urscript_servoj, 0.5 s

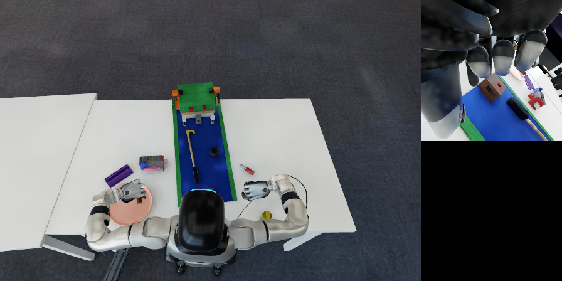R joints -30 -80 52 7 -112 -19 -85, 223 -183 96, 49 31 -82, 52 -85 -1, 36, tips -14 -73 126, -14 -122 125, -1 -83 78, 13 -85 73, 29 -88 66. L joints 20 77 0 9 91 -38 47, 203 283 51, 15 1 -99, 38 -92 5, 18, tips 22 75 132, 19 106 131, 19 80 82, 32 83 74, 44 86 63. Camera -161 -29 1119, 51 1 -86, 5 -100 2
servoj([-0.5171, -1.3964, 0.8996, 0.1159, -1.9546, -0.3295, -1.4821]) # right
rq_move(149) # right
set_thumb([-0.014, -0.073, 0.126]) # right
set_index([-0.014, -0.122, 0.125]) # right
set_middle([-0.001, -0.083, 0.078]) # right
set_ring([0.013, -0.085, 0.073]) # right
set_little([0.029, -0.088, 0.066]) # right
servoj([0.3533, 1.3361, 0.0049, 0.1624, 1.5860, -0.6576, 0.8245]) # left
rq_move(200) # left
set_thumb([0.022, 0.075, 0.132]) # left
set_index([0.019, 0.106, 0.131]) # left
set_middle([0.019, 0.080, 0.082]) # left
set_ring([0.032, 0.083, 0.074]) # left
set_little([0.044, 0.086, 0.063]) # left

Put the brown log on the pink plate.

rq_move(156) # right
servoj([0.2897, 1.3048, -0.1925, 0.2906, 1.6911, -0.5150, 0.9138]) # left
rq_move(255) # left
